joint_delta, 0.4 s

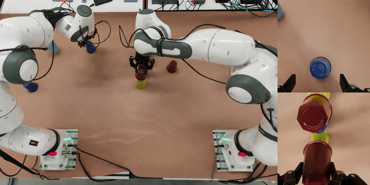R joints 43 37 7 -81 13 107 53, 389 26 161, -34 6 -94, -16 -99 0, 57. L joints -14 27 -3 -110 29 139 -91, 642 383 106, 21 27 -94, 78 -63 -1, 88. Camera -52 24 1048, 33 2 -94, 0 -100 -2

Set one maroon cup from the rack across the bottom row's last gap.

R504511497514499494506461 L500500500500500500500499
